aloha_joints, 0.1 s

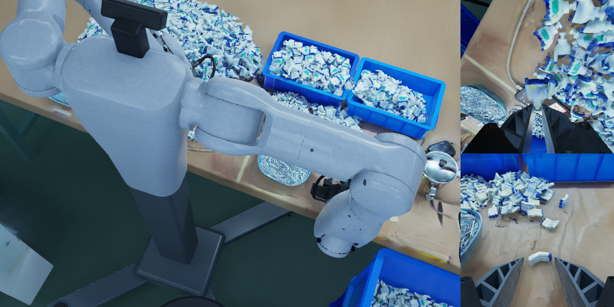R joints -49 10 -43 -104 77 -51 -7, 155 -445 17, 78 4 -63, 2 -100 -4, 35. L joints 3 -64 30 -132 55 -9 -49, 214 -76 102, 15 -44 -88, 72 66 -21, 9. Camera -440 -345 1225, 43 15 -89, 33 -95 0
[0.052, -1.119, 0.519, -2.300, 0.958, -0.162, -0.851, 0.10, -0.850, 0.179, -0.746, -1.822, 1.340, -0.890, -0.116, 0.43]

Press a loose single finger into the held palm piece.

[0.052, -1.119, 0.519, -2.300, 0.958, -0.162, -0.851, 0.00, -0.856, 0.345, -0.628, -1.987, 1.300, -0.668, -0.102, 0.50]
